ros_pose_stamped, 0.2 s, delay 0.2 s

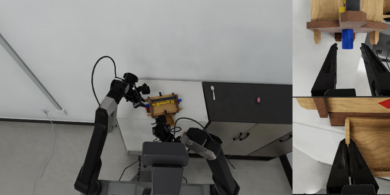R 349 -11 22, 84 21 -49, 24 -97 -1, 5. L 432 78 103, 11 -57 -81, -97 -23 4, 34. Camera -84 50 927, 56 2 -83, 3 -100 0
right_pose: {position: {x: 0.3494, y: -0.0111, z: 0.0217}, orientation: {x: -0.859, y: -0.099, z: -0.498, w: 0.065}}
right_gripper: {position: 0.0049}
left_pose: {position: {x: 0.4321, y: 0.0781, z: 0.1031}, orientation: {x: 0.752, y: -0.585, z: 0.229, w: 0.202}}
left_gripper: {position: 0.0340}

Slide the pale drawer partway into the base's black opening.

right_pose: {position: {x: 0.3611, y: -0.0092, z: 0.0213}, orientation: {x: -0.859, y: -0.099, z: -0.499, w: 0.064}}
right_gripper: {position: 0.0000}
left_pose: {position: {x: 0.4321, y: 0.0782, z: 0.1030}, orientation: {x: 0.752, y: -0.584, z: 0.229, w: 0.201}}
left_gripper: {position: 0.0351}
